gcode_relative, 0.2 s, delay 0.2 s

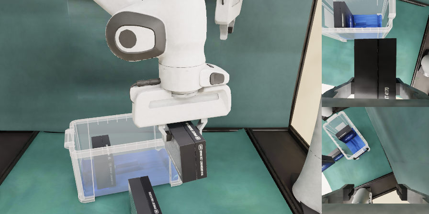R 237 -234 411, 0 -1 -100, 92 -39 1, 78. L -64 -85 255, -1 -3 -100, 22 -97 3, 54. Camera -594 -30 563, 91 -2 -42, -2 -100 0

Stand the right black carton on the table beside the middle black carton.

T2 G91 G1 X0.4 Y0.0 Z-25.8 A0.3 B-0.1 C0.1 S52.3
